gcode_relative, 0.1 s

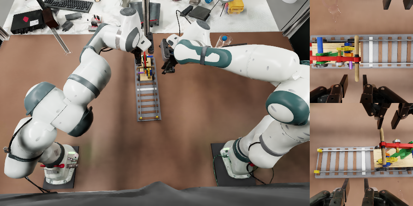R 439 -91 265, -2 42 -91, 100 5 0, 29. L 502 51 259, 1 -7 -100, -100 -6 0, 30. Camera -154 -9 1117, 41 -2 -91, -3 -100 2

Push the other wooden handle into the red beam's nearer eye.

T1 G91 G1 X0.0 Y0.0 Z0.0 A0.0 B0.0 C0.0 S29.7
T2 G91 G1 X-0.5 Y6.9 Z9.3 A0.0 B0.0 C0.0 S30.3
